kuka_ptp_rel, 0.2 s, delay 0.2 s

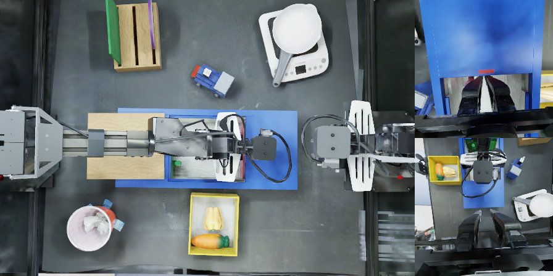R joints -3 -40 39 2 63 0, 2 -219 218, 0 45 -89, 100 -2 -1, 21. L joints 1 29 -4 0 40 2, 6 -82 54, -1 -41 -91, -100 2 -1, 0. Camera -17 -1 848, 6 -1 -100, 0 -100 1

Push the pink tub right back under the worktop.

R: GRIP(19.9)
L: PTP_REL {A1 -0.02, A2 -3.55, A3 -0.05, A4 0.00, A5 3.51, A6 -0.06}
